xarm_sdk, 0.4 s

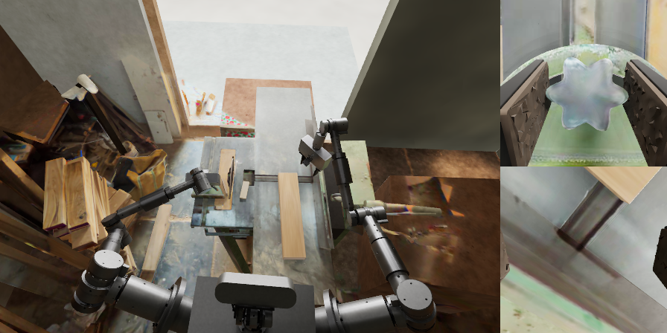R 642 -232 141, 0 0 -100, 74 67 0, 78. L 570 262 40, 34 2 -94, 6 -100 0, 38. Camera -92 12 1253, 54 3 -84, 7 -100 1
right.set_servo_cartesian([642.3, -232.3, 140.8, 179.9, -0.1, 131.9])
right.set_gripper_position(847)
left.set_servo_cartesian([569.6, 262.0, 40.3, 179.7, -20.1, 3.5])
left.set_gripper_position(413)

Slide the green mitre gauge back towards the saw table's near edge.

right.set_servo_cartesian([641.1, -230.2, 138.0, 180.1, 0.0, 132.3])
right.set_gripper_position(848)
left.set_servo_cartesian([543.2, 259.0, 39.4, 179.9, -19.9, 3.9])
left.set_gripper_position(343)
